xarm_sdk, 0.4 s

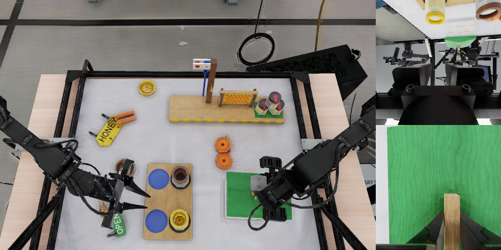R -131 -220 129, 2 26 -97, 100 -5 1, 12. L -171 118 209, -21 -90 -38, 97 -23 1, 25. Camera -314 8 1000, 43 -1 -90, 0 -100 1
right.set_servo_cartesian([-131.3, -220.2, 129.0, 179.7, -15.1, 87.2])
right.set_gripper_position(128)
left.set_servo_cartesian([-171.5, 118.2, 209.4, 178.9, 67.5, 75.9])
left.set_gripper_position(270)

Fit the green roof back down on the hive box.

right.set_servo_cartesian([-131.5, -219.7, 128.7, 179.6, -14.9, 87.1])
right.set_gripper_position(287)
left.set_servo_cartesian([-171.5, 118.2, 209.4, 178.7, 67.5, 75.8])
left.set_gripper_position(260)
